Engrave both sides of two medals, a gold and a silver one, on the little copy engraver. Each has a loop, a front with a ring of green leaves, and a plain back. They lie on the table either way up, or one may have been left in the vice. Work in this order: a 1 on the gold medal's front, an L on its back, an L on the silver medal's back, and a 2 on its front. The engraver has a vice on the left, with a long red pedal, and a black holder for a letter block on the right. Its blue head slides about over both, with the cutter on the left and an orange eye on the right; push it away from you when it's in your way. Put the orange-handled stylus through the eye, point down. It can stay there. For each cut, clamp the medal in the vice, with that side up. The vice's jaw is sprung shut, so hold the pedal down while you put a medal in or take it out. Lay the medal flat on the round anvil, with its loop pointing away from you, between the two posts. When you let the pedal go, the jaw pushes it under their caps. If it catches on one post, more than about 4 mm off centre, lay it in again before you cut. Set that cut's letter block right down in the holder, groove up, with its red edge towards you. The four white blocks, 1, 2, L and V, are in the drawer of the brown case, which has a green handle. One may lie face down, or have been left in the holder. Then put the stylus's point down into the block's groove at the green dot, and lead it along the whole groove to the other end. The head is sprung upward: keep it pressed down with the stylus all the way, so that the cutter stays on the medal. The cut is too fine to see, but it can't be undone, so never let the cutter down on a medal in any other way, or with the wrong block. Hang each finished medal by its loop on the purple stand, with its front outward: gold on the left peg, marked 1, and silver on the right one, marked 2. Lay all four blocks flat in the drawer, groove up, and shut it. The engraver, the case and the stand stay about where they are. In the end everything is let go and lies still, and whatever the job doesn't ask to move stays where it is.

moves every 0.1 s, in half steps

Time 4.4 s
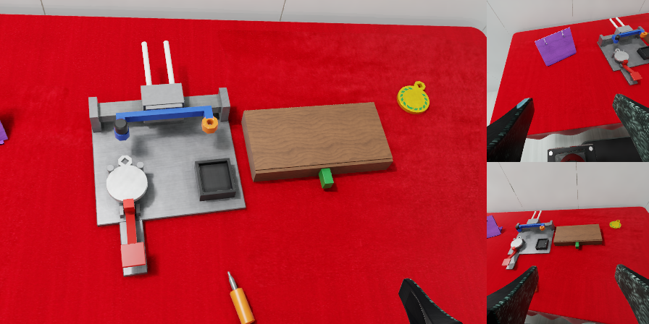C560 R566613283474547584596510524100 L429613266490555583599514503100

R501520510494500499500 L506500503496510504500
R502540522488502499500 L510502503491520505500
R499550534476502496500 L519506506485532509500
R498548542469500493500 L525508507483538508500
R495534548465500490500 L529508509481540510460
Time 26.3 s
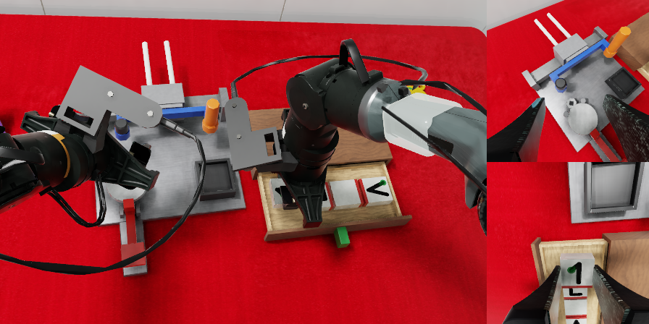C560 R537661327499600500488500599040 L478644335523573564592505461074

R476450504499538508490 L458498476471468507500
R469466505497544508490 L454500477469468507500
R465476507495548506490 L450502481467466507500
R463480508495548506490 L452506481465466505500
R461484508495548506490 L454510481465468505500
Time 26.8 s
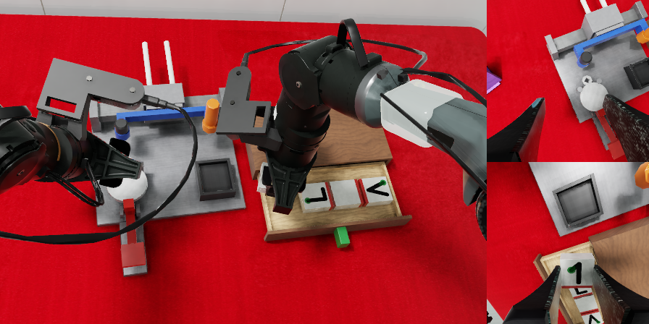C560 R531656329496600500518501598040 L469646330506587549599503483074

R461484508495548508490 L458512480464470502500
R459484508495548508490 L460512478464470500500
R459486510495548508490 L462508478462472498500
R459488510495548508490 L464508478462472498500
R459490510497548508490 L466506480462474496500
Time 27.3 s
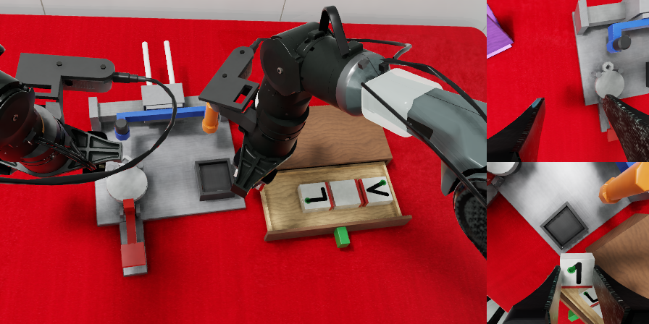C560 R524655331493600500549503587040 L461648326499597526600500505074

R459490510497548508490 L466506478462472494500
R459490510497548506490 L470506483468478495500
R457490510495548508490 L473504485472482497500
R459490510495548508490 L483502492482490498500
R459492510497548508490 L490500497492496501500
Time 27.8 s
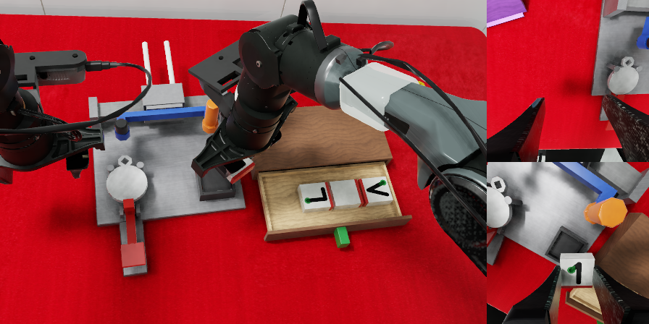C560 R516655334491600502574505567040 L456649323499600507598499519074

R457494512497548508490 L494498499
R454494515499548508490 L496498502
R456496518501548508490 L496498502
R460496518501546508490 L496498502
R470494515501532506490
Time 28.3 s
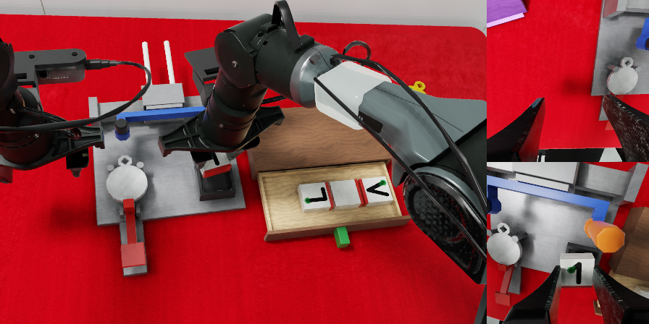C560 R509656336490599504592508539040 L457648323499600507598499519074

R481502512501528506490
R489508507502526504490
R493512505502528504490
R496510502502520502490
R500508498502512500490
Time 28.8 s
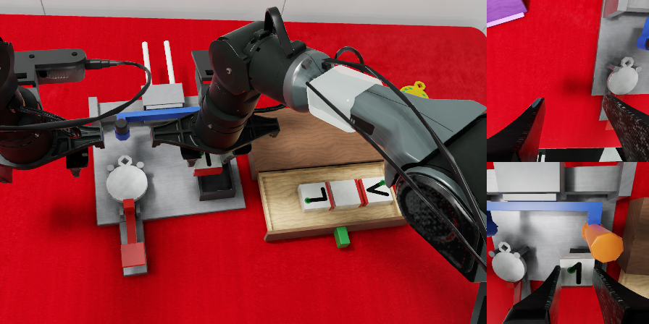C560 R507658336489599506597509522040 L456648323499600507598499519074

R504508496502506500490
R507508495502504502490
R507506495502506502490
R502500500504504502490
R498492504504504504490
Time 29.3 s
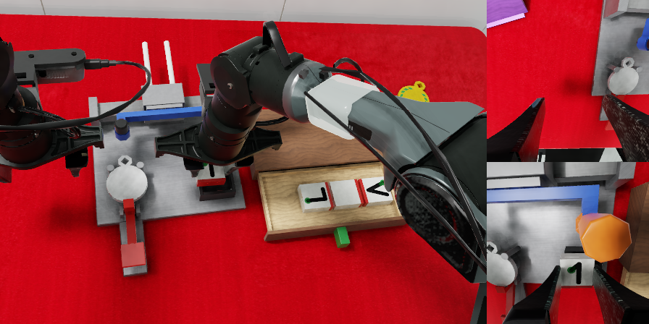C560 R509662334490599505598508519040 L456648323499600507598500519074

R497486506
R497486506
R498486504
R498486504
R498488504
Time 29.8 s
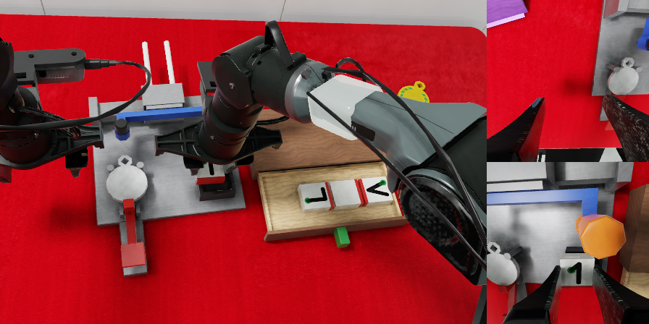C560 R509661335489599507598509519040 L456648323499600507598500519074

R498492502
hold
hold
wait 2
R506504499
R514510499500502500490
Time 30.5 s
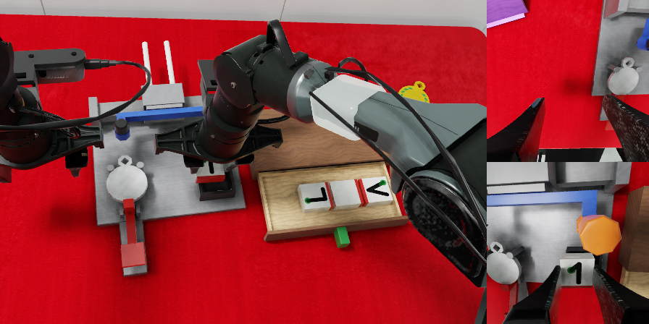C560 R509661335489599507598510519040 L456648323499600507598500519074

R514510499
R510506501
R506502503
R504500504
R504500504
R504500502
R506504501
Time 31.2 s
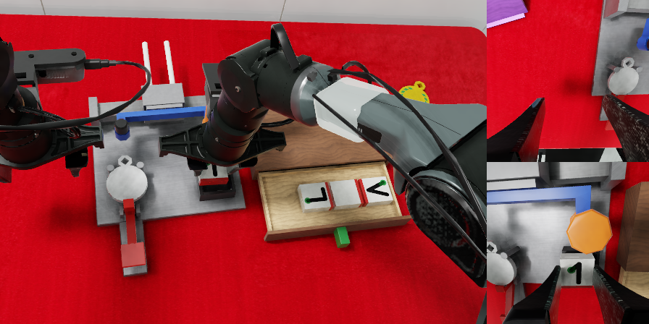C560 R510661334489599507598509518040 L456648323499600507598500519074

R508506499
R511510495
R513512493500502500490
R511510493
R509508495
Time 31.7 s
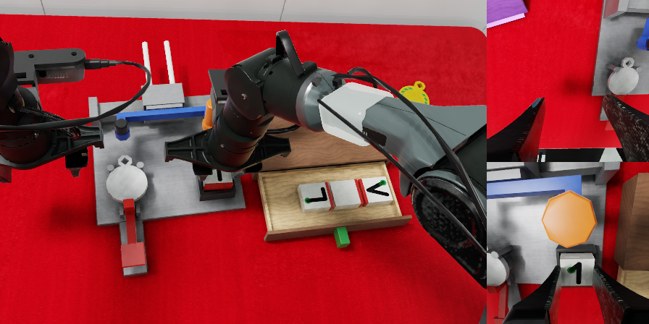C560 R512663333489599508598510517040 L456648323499600507598500519074

R506506497
R506506497
R506504497
R506504497
R506504497498500498514
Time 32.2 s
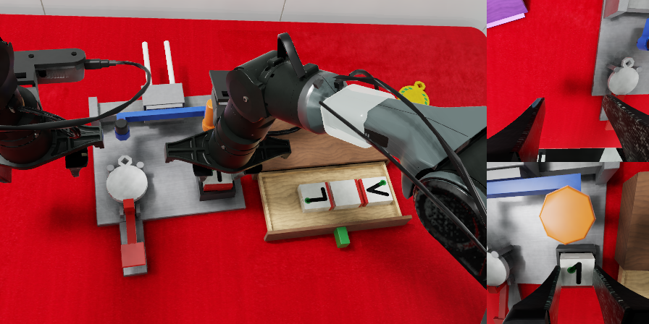C560 R512663333488599508598510517041 L456648323499600507598500519074

R506504497498500498514
R506504497498500498509
hold
hold
hold
R496480496500500502500
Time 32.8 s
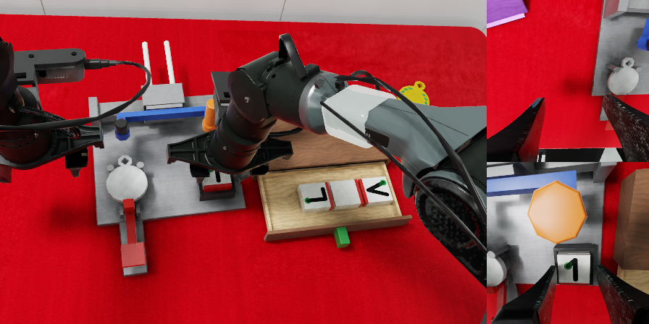C560 R513664333488599508598510517052 L456648323499600507598500519074

R493462493498502504500
R482450484507500515500
R470446477514498524500
R457452467523498532500
R448460460526498539500
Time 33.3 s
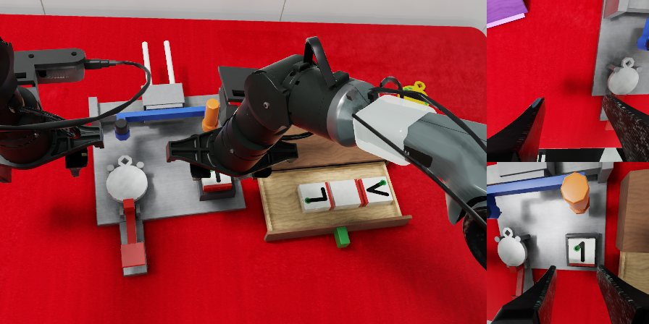C560 R510655328478596515597520517052 L456648323499600507598500519074

R440466454528498541460 L526502503
R437470451530498541460 L552502507
R436474453528496539463 L573504509
R438478456526496537482 L588506509
R447480464523498530500 L580508508
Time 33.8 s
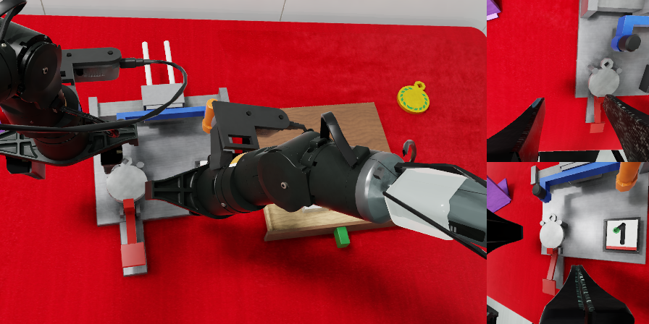C560 R500651317455584529589540524000 L467649326499600507598499518074

R446482460523498530500 L577518510
R440484454525496531500 L575528512502498498500
R446486458523498529500 L565528511
R448502459522498524500 L544530506
R450518457522498520500 L527530509502500498500
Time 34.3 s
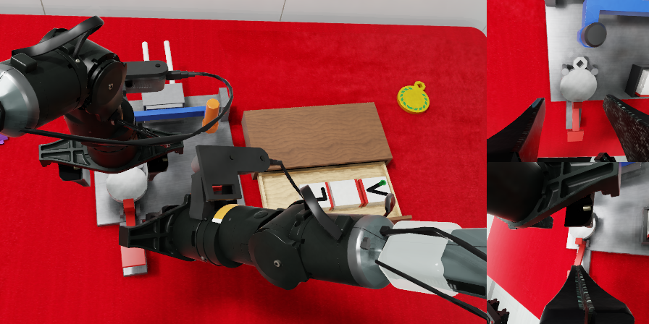C560 R490651308440570539580550533000 L479655327498600505598501519074

R456528461520500516500 L517526510
R469540473517500508500 L513516507
R480542484514498501500 L512504505
R487540491512498499500 L512500505
R490528495510498499500 L510498503
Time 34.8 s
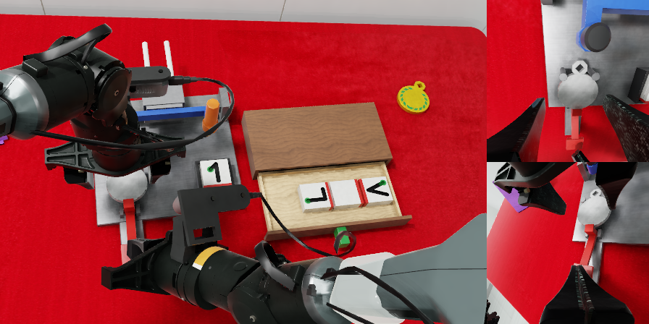C560 R486659302438565545578549538000 L479658327498600505598501519074

R492524495508498499500 L510498503
R494522495 L510498503
R496522496504498498500 L510498503
R496522496 L506500501
R496522496502498496500
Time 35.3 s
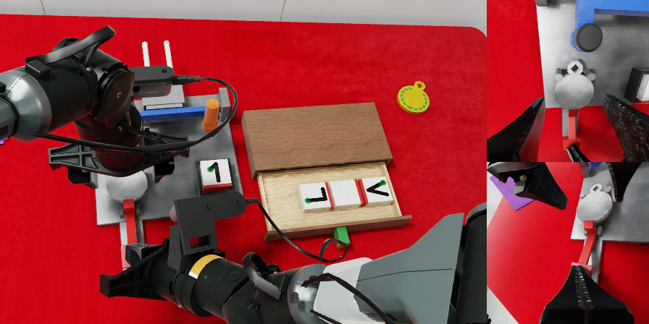C560 R485662302438564546579548539000 L481658328499600507598500518074

R499522494
R500522496502498496500
R500524500504500496500
R500520500
R500516500
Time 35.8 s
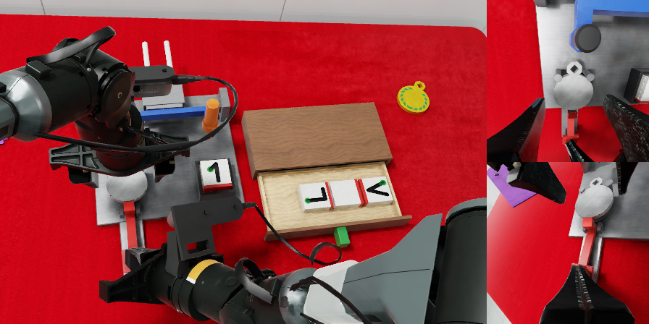C560 R485664302439564546579546541000 L481658328499600507598499519074

R500512500
R500510498
R500510498
R500510498
R500508500
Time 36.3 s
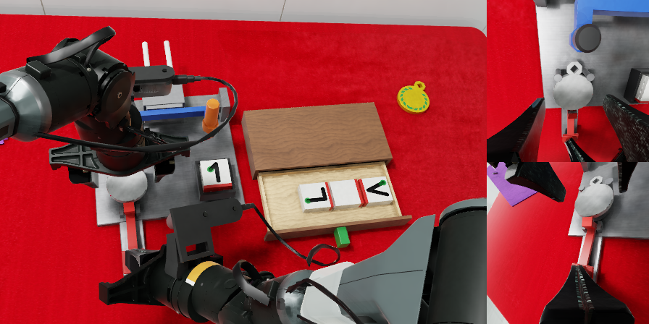C560 R485665301439564547579546541000 L481658328499600507598499519074

R500506500
hold
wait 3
L498510498498500502500
L497522494
L496530498
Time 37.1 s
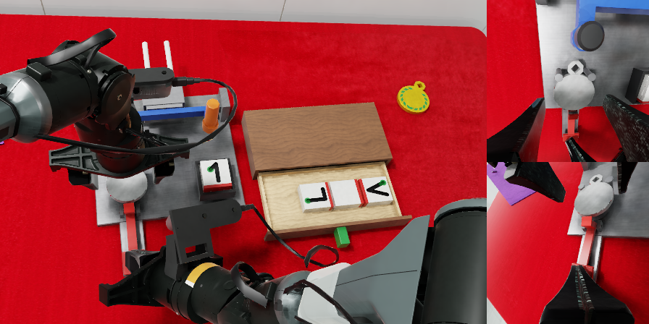C560 R485666301439564547579545541000 L481659327499600506598500519074

L498536502
L501530506500500500500
L503522508
L501514506
L502508504
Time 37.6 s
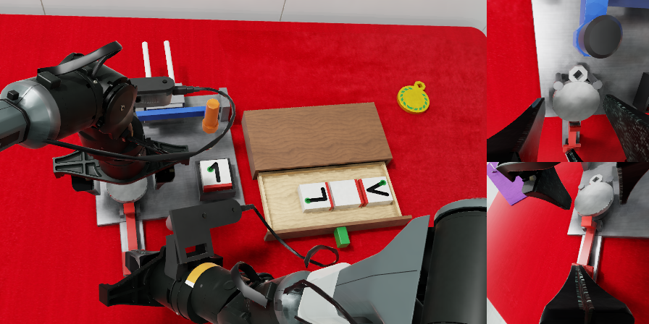C560 R485666301439564547579545541000 L481664328499600506598500519074

L500504502
hold
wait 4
L500502502502500500468
L500500502502500500468
L500500500502500500482
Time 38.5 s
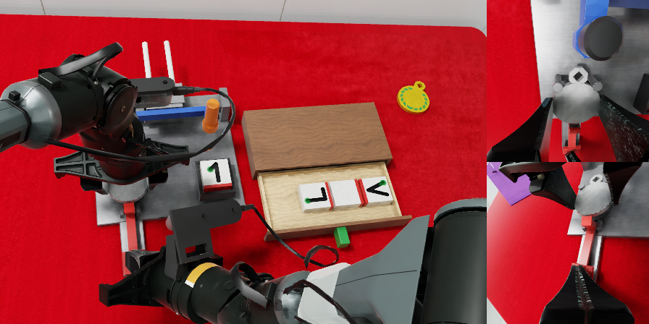C560 R485666301439564547579545541000 L481664328499600507598500519055

L500500500500500500488
L500500500500500500488
L500500500500500500488
L498496502490500497490
L496492504481500494490
L496488500477500494490
L498488498475500491490
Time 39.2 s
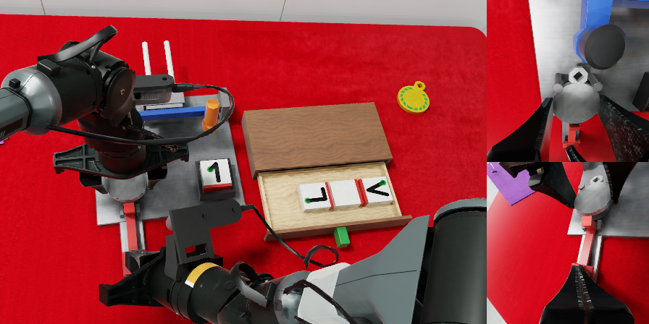C560 R485666301439564547579545541000 L481664328501600498598500518055

L503480488482498494490
L508472477490498497490
L509468475
L506464477
R503486506498502502500 L479460486502500498490
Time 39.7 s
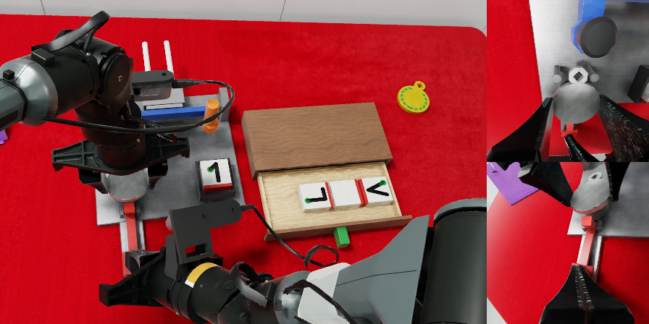C560 R485666301439564547579545541000 L481660326502600495598499519055

R505472511498504504500 L453458491508500501490
R507458513495504506500 L431468485510500501490
R507448513497502508500 L417478482510500501490
R507452513497502508500 L423486482510502501490
R524456521496504504500 L426496480510502501490
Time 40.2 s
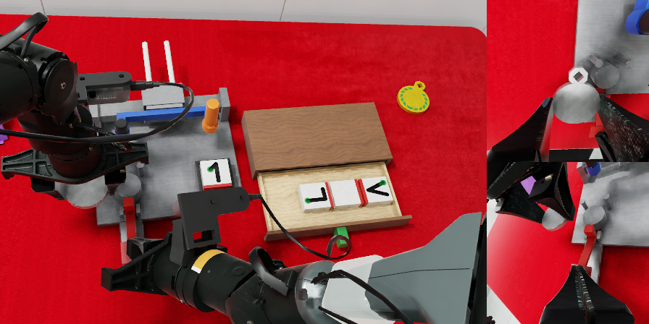C560 R486659304438563547579549538000 L468657321501600499598499519055

R539458530494506501500 L426506480512502501490
R545458533496506500500 L427510483512500501490
R556468538494510497500 L437520486510502501490
R566478543494512495500 L447526489510502501490
R574484548493512491500 L451532489510502501490
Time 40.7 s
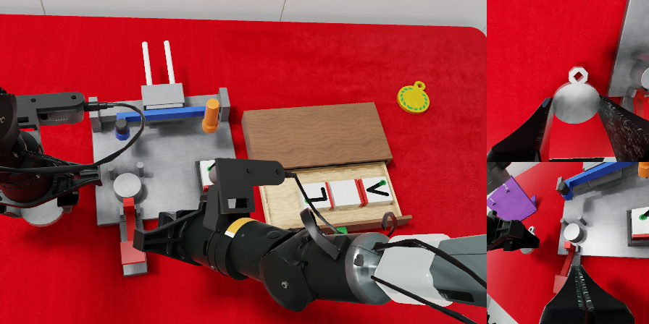C560 R496654312443567548582549529000 L454662316500600504598499519055

R553488532497508494500 L466520495508502501490
R551486533496510496540 L480522498
R556484542496512496540 L490528501
R567480553495516493540 L490538499502500500490
R546482539496510496540 L492530497
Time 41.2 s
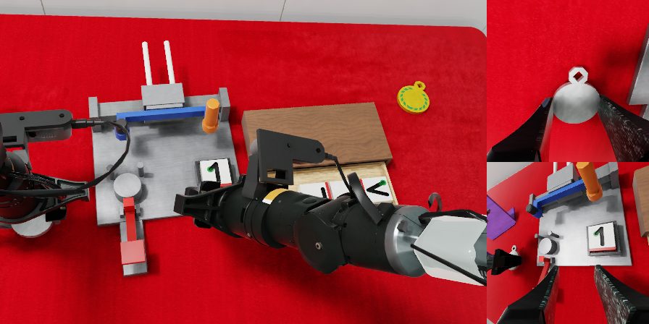C560 R509653320452573549587546517054 L451668315499600507598499518055

R546482539498510496528 L494520499
R554482544498512496511 L496512502
R565482553497516494500 L496512502
R548482541496512496500 L496510500
R548486539496512496500 L496506500
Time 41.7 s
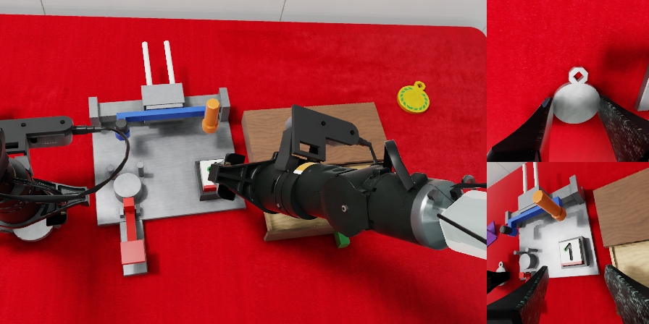C560 R520653327461578549591542506073 L451671315499600508598500518055

R558490544495514493500 L496504500
R569494551493516491500
R552492540495510491500
R552494538493510491500
R560496542493512491500
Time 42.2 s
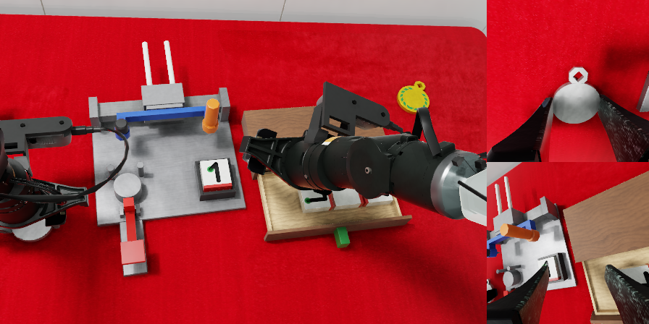C560 R531653335470583547593537494073 L450671315499600507598500518055

R571498549491516491500
R552496538493510493500
R554496538493510491500 L500500498500498500520
R562496543491510491500 L500500498500498500520
R573496550491514489500 L502500498500498500513
